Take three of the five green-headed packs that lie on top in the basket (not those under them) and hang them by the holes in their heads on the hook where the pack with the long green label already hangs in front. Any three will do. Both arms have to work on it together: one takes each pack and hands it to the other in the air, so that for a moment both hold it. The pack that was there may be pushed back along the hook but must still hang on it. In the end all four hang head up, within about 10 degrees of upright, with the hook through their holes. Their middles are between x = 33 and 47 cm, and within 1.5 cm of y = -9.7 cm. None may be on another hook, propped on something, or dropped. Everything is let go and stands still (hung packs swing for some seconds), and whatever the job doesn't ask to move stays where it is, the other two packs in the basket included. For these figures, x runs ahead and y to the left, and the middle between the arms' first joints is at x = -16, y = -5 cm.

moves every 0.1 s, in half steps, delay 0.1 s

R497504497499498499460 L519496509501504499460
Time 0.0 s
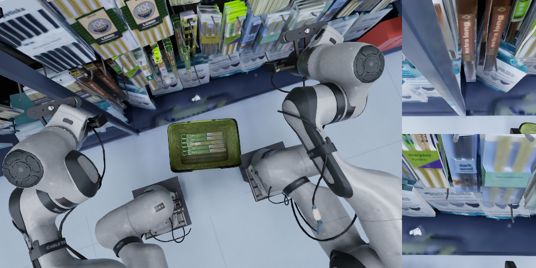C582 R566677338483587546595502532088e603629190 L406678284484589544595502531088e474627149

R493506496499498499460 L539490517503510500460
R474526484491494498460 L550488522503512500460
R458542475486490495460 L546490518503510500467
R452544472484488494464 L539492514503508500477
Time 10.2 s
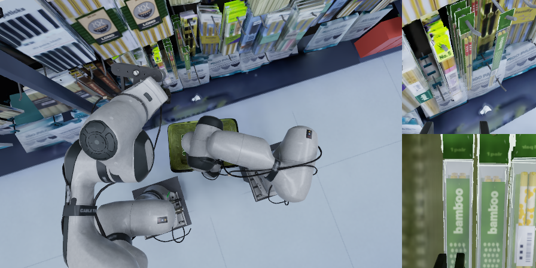C582 R502876268501600500489500599012e506707268 L464665309509581558599500484042e456620152

R501504490
R499504486
R502504483
R504504487
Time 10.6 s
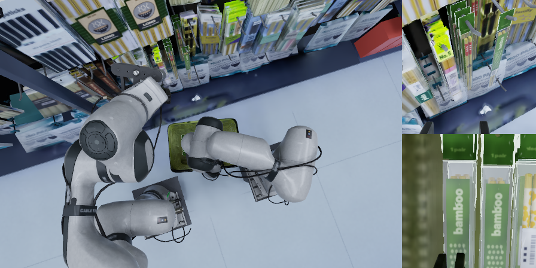C582 R502876266501600500489500599012e506707267 L464665309509581558599500484042e456620152

R504504493
R503504497
R503504497
R503504497
R501504499
R501504499
R501504499
R501504499
R501504499
R501504499
R501504499
R501504499
R501498499
R501492499
R500492503500500500516
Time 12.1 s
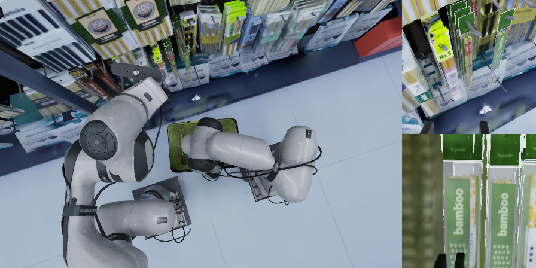C582 R502876266501600500489500599012e506707267 L464665309509581558599500484042e456620152

R496494510500500500516
R495496512500498500513
R498502509
R499506501
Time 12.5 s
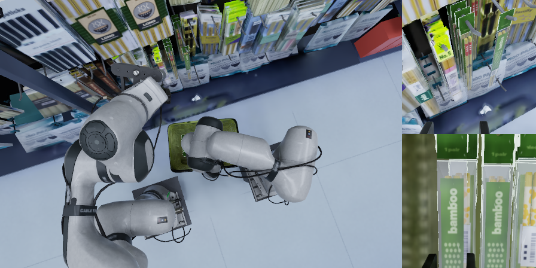C582 R502876267501600500489500599029e506707267 L464665309509581558599500484042e456620152

R496508502
R497510500
R496506502
hold
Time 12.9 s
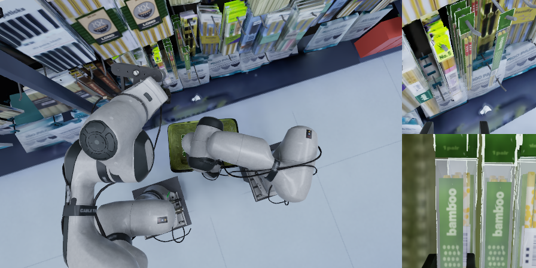C582 R502878267501600500489500599029e506708267 L464665309509581558599500484042e456620152

R496498502
hold
hold
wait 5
R501498499500502500472
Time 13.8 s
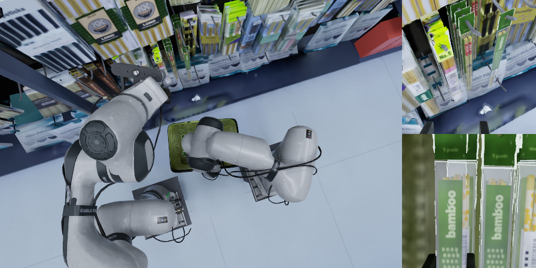C582 R502878267501600500488500599027e506709267 L464665309509581558599500484042e456620152

R501500499500502500472
R500500500500500500475
R500500500501500501480
R500500500501500501480
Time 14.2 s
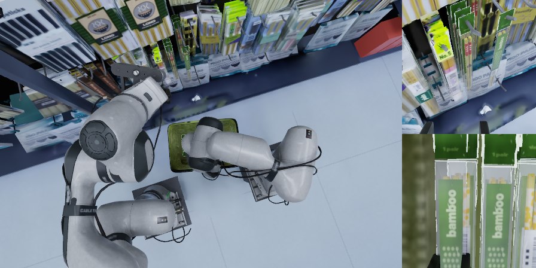C582 R502877267501600500489500599021e506708267 L464665309509581558599500484042e456620152

R500500500500500500480
hold
hold
hold
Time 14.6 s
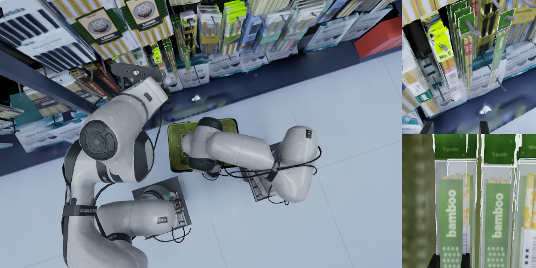C582 R502877267501600500489500599021e506708267 L464665309509581558599500484042e456620152

hold
R499496499
R499490499
R497460500
R497434503
R497424503
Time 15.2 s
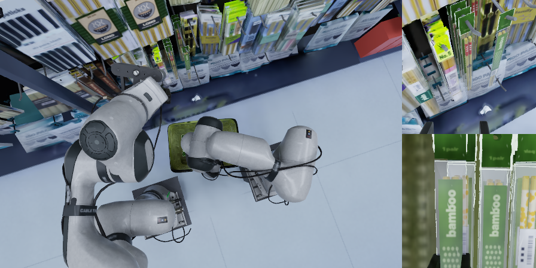C582 R501869268501600500489500599021e504701268 L464665309509581558599500484042e456620152

R499428504
R500432503
R499434501
R497430503
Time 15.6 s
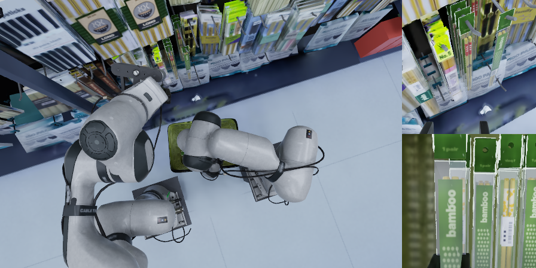C582 R500857269501600500489500599021e502688269 L464665309509581558599500484042e456620152

R497430503
R499432501
R499430501
R499430501
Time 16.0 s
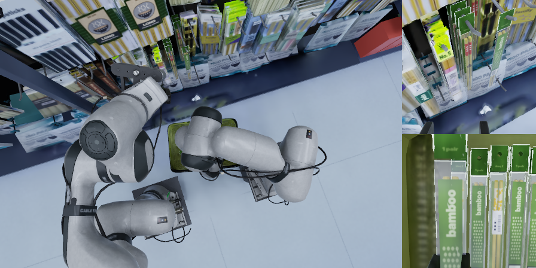C582 R499842269500600500489500599021e503673269 L464665309509581558599500484042e456620152

R499432501
R499432501499500501490
R496430502497500503490
R497432503
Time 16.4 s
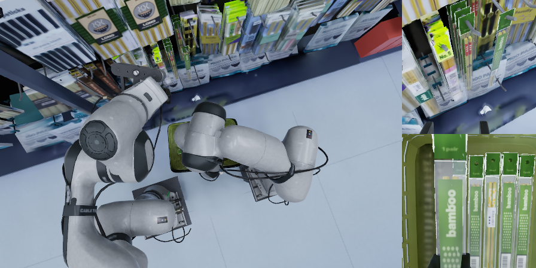C582 R498830270499600500488500599021e505661271 L464665309509581558599500484042e456620152

R493432502490500505490
R491432498485498508490
R490434499483498509490
R489436500479498514490
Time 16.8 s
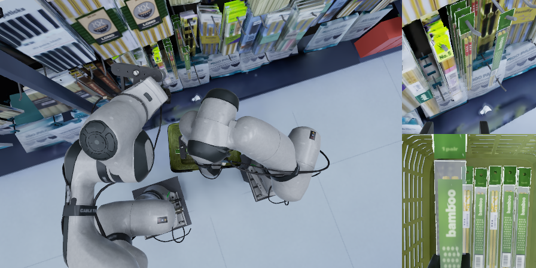C582 R496816271494600492488507599021e515649281 L464664309509581558599500484042e456620152

R478438488471498520490
R477446487464498524490
R480452498464498524490
R479456494467496524490
